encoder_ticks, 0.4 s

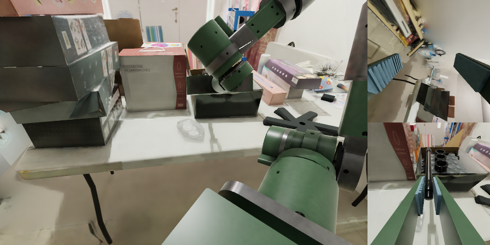R joints 79 69 -42 -137 99 94 129, 372 -501 181, 55 -70 -45, -77 -64 4, 13. L joints -80 7 -14 -138 71 -105 31, 336 476 264, 94 1 -35, 35 2 94, 86. Torso joints 348. Base. Head -52 34. Camera 112 -43 402, 52 -64 -56, -78 -62 -1
2949,2830,1569,494,3173,3114,3519,13,1141,2126,1891,478,2860,851,2405,86,348,0,0,2048,1462,2440

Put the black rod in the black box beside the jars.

3116,2578,1395,474,3016,3143,3254,0,1141,2126,1891,479,2860,851,2405,86,348,0,0,2048,1463,2439
